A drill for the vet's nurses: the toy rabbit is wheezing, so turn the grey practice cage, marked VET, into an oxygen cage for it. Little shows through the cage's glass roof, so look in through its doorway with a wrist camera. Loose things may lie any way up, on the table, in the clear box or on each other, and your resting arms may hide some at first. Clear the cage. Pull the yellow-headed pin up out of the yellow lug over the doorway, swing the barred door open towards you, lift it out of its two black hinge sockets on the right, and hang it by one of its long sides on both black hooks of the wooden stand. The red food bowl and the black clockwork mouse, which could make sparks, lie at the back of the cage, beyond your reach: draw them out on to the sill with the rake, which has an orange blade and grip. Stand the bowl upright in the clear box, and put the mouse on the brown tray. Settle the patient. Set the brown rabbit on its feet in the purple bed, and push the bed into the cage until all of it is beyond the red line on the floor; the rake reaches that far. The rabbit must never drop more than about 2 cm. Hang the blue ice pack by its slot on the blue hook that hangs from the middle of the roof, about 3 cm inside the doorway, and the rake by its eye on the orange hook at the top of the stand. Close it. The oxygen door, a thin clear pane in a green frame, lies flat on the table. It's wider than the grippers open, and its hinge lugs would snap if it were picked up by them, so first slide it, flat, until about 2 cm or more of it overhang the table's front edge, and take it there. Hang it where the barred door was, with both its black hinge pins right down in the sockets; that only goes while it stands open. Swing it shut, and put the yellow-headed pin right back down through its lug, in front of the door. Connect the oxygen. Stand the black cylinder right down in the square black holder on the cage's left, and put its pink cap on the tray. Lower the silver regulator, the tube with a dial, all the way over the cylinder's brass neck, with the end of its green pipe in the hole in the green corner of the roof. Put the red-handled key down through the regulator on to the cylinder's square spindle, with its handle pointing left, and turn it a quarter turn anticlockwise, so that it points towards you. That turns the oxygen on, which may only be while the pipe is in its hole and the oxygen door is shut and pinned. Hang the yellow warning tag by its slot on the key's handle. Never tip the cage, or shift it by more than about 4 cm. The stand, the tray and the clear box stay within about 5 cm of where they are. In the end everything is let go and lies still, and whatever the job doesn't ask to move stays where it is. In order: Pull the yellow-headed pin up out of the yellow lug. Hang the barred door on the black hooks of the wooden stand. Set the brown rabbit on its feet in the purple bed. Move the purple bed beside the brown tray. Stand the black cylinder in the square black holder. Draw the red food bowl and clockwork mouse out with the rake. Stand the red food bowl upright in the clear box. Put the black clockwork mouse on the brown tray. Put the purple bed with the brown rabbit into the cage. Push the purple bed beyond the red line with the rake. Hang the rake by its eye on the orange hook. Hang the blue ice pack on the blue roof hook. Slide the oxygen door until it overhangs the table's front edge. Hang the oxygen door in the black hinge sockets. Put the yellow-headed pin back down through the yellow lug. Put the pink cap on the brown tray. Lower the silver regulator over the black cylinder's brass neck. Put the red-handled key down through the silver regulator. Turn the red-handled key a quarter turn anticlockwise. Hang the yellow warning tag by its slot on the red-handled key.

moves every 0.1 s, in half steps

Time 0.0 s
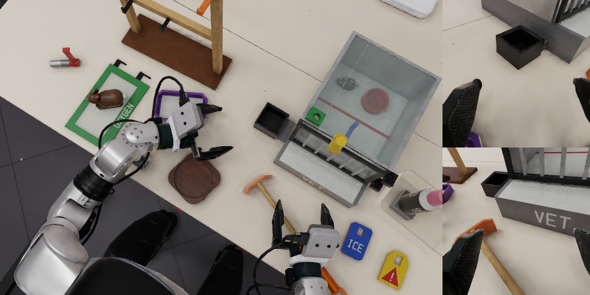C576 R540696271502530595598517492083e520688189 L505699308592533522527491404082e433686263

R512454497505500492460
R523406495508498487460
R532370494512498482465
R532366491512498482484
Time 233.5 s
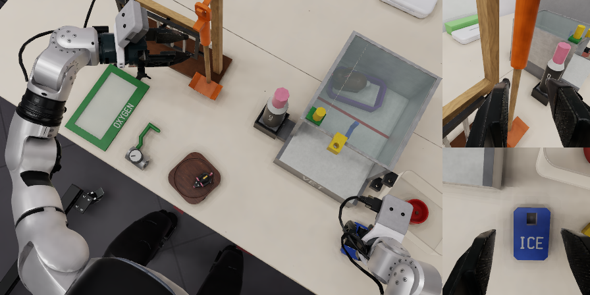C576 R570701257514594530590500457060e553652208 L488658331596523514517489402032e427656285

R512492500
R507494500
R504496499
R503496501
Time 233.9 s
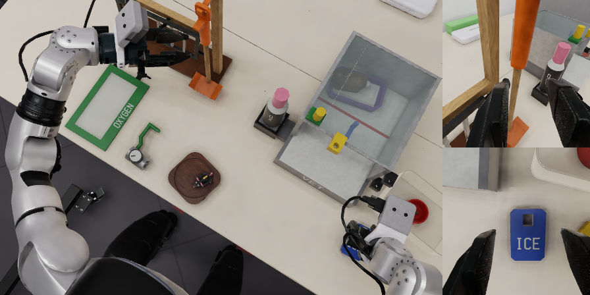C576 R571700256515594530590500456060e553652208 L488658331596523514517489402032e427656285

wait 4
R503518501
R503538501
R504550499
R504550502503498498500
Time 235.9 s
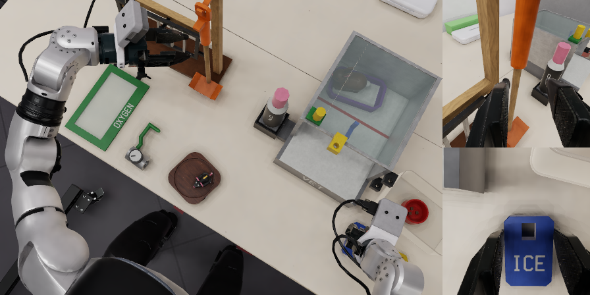C576 R572711257517593531589499455044e552657207 L488658331596523514517489402032e427656285

R494456499
R494450502
R493470500
R494488499
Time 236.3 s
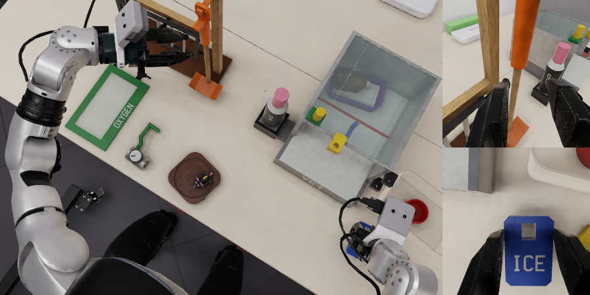C576 R572703256517594531590499456044e553654207 L488658331596523514517489402032e427656285

R496498501
hold
hold
R495496503506500498490
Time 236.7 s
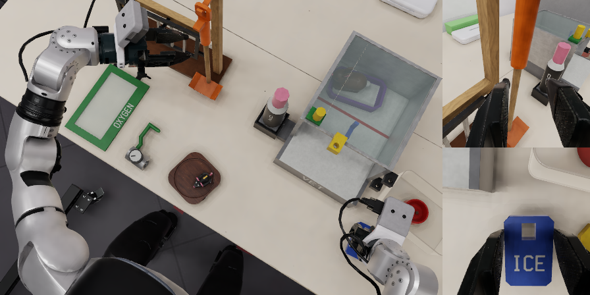C576 R572703256517594531590499456044e553654206 L488658331596523514517489402032e427656285

R493492504514500496490
R491488508521500491490
R492484513524500489490
R489482517524500489490
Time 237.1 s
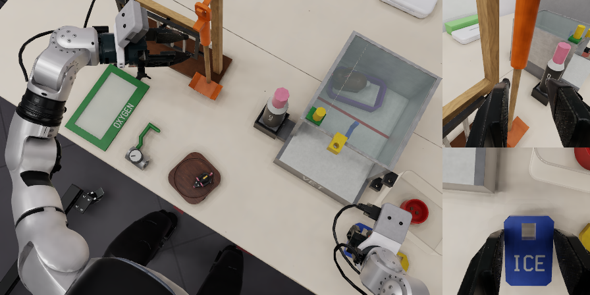C576 R571702256521589539589498455044e552655200 L488658331596523514517489402032e427656285

R491482515524500489490
R491482515524500489490
R493482514524502489490e489524472
R494480513525502486490e487530473
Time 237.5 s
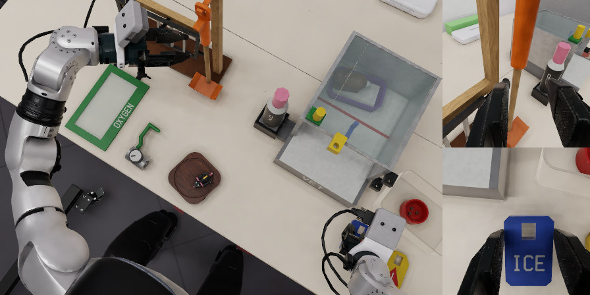C576 R568701257526583549589500455044e551657195 L488658331596523514517489402032e427656285

R497478514525502486490
R503474512525502484490
R499478513523502485490
R494478513531502482490
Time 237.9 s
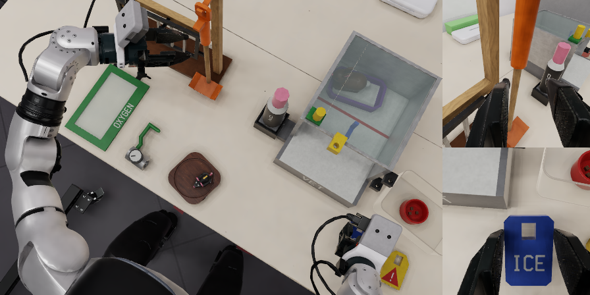C576 R568699258533574559588498453044e548661190 L488658331596523514517489402032e427656285

R489472517538502478490
R489466517543502474490
R489460519545502473490
R489462517545502473490
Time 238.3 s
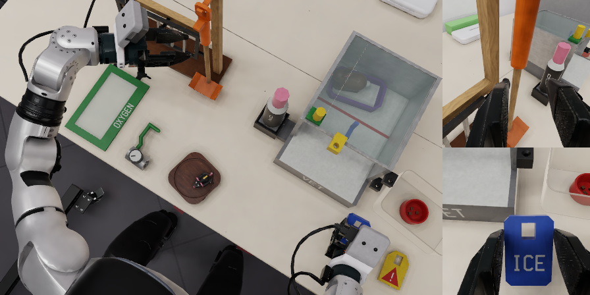C576 R565696260542555572587498451044e543666183 L488658331596523514517489402032e427656285

R489462517545502473490
R488462515545502473490
R484468513543502474490
R479470511540500474490
